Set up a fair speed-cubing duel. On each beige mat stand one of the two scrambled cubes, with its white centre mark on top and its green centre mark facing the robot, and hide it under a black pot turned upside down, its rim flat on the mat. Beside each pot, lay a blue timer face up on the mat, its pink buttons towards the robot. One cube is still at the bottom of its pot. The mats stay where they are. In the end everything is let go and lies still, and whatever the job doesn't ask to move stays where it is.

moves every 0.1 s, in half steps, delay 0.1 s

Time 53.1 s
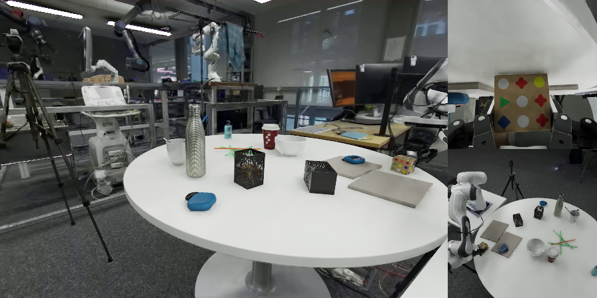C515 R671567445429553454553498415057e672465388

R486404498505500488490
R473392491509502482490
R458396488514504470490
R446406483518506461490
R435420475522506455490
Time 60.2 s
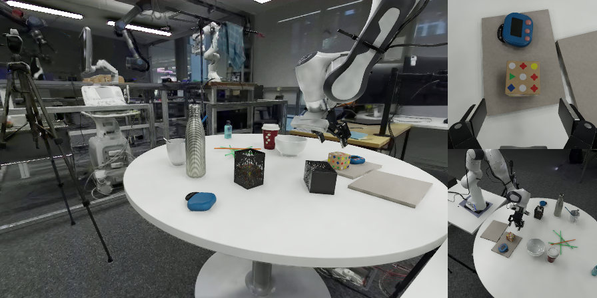C515 R601549443548584525549498413087e615416350

R456482406500452504500
R456486406500450504500
R456488406501450506500
R455490404501452506500
R453490405501452506500
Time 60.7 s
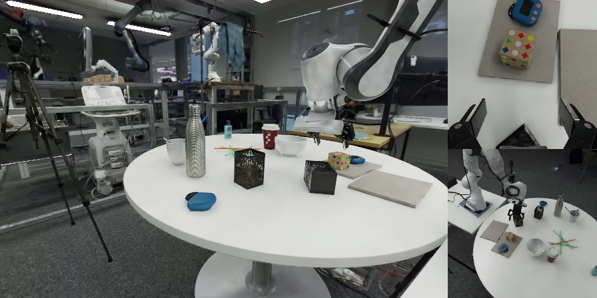C515 R593548430540584536570497428087e619411342

R453492405501452506500
R451494406501452506500
R456498410499454507500
R459500416499458507500
R467500427499464507500
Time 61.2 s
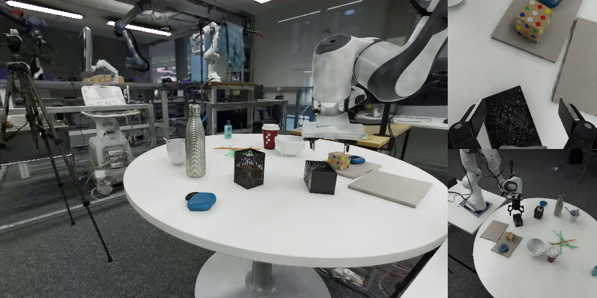C515 R582548414527585546588497453087e624407334

R471500436501468506500
R477500447502474508500
R481500454502478508500
R482502457499480507500
R483502459499480507500
